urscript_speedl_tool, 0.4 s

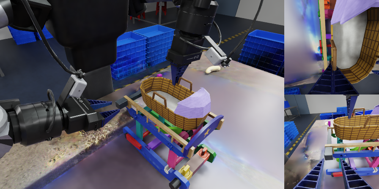R -86 336 385, 72 24 65, 66 4 -75, 40. L 103 291 447, -13 99 -11, -73 -17 -66, 3. Camera 550, 0 60 80, 100 0 0

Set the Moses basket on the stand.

speedl(in_tool([0.000, 0.000, 0.000, 0.00, 0.00, 0.00]), a=5) # right
rq_move(155) # right
speedl(in_tool([-0.001, -0.001, 0.010, 0.00, 0.00, 0.00]), a=5) # left
rq_move(255) # left
